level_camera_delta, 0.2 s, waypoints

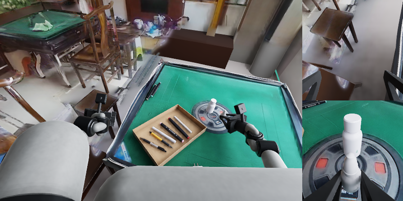R 370 622 486, -39 37 84, 91 1 42, 24. L -246 575 463, -13 66 74, 98 20 -1, 89. Base. Camera 677, -1 72 70, 100 1 0

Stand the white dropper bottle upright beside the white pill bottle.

R499505503502501501476 L500500500500500500500 B500500500
